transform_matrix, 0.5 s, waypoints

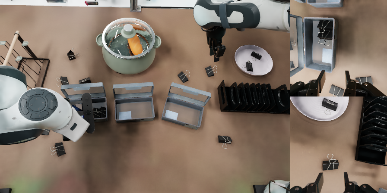R 573 -343 110, -25 -23 -94, -94 -16 29, 43. L 264 234 120, 25 9 -96, -95 -15 -26, 42. Camera -8 2 863, 45 -4 -89, -2 -100 4
right matrix: 0.215 -0.944 -0.251 0.573 -0.961 -0.158 -0.228 -0.343 0.176 0.291 -0.941 0.110; gripper: 0.043
left matrix: 0.168 -0.955 0.246 0.264 -0.984 -0.149 0.093 0.234 -0.052 -0.258 -0.965 0.120; gripper: 0.042

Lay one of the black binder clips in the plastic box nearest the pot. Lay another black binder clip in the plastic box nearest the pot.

right matrix: 0.215 -0.944 -0.251 0.573 -0.961 -0.158 -0.229 -0.343 0.176 0.290 -0.941 0.111; gripper: 0.042
left matrix: 0.436 -0.880 0.190 0.175 -0.881 -0.374 0.291 0.311 -0.185 -0.294 -0.938 0.117
